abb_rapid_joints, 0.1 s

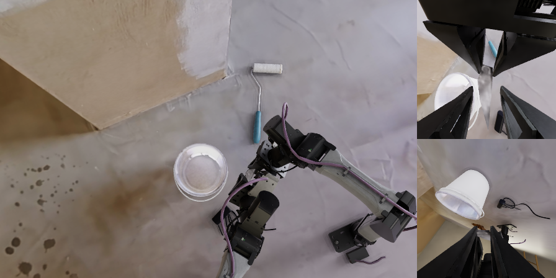R joints 26 105 94 -60 -34 88, 328 -50 213, 0 62 -79, -84 -43 -33, 20. L joints -54 94 74 -29 -19 11, 302 -17 214, 63 -32 -71, -71 -60 -36, 44. Camera 292 116 1273, 16 -7 -98, -40 -92 0
T_ROB_R: MoveAbsJ [25.7,104.6,93.8,-60.4,-33.7,88.4], vmax, fine, tool0;
T_ROB_R: g_MoveTo 20.3;
T_ROB_L: MoveAbsJ [-53.9,93.5,74.2,-29.1,-18.7,10.6], vmax, fine, tool0;
T_ROB_L: g_MoveTo 44.1;

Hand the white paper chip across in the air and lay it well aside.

T_ROB_R: MoveAbsJ [25.2,105.5,93.9,-60.7,-33.6,87.8], vmax, fine, tool0;
T_ROB_R: g_MoveTo 15.3;
T_ROB_L: MoveAbsJ [-54.0,93.1,74.1,-29.5,-19.0,10.2], vmax, fine, tool0;
T_ROB_L: g_MoveTo 46.2;
